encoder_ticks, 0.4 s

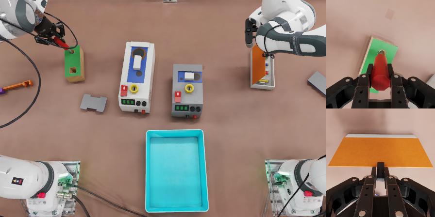R joints 9 11 8 -122 -20 125 -52, 522 -423 162, -4 -29 -96, 99 -12 -1, 15. L joints -11 15 13 -121 -17 138 -17, 594 507 158, 7 -14 -99, 49 -86 16, 27. Camera -38 27 1054, 32 1 -95, -1 -100 -1
2149,2177,2141,660,1816,3465,1455,15,1918,2214,2198,674,1854,3619,1860,27

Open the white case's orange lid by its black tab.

2241,2292,2131,809,1687,3285,1583,0,1918,2214,2198,674,1854,3619,1860,0
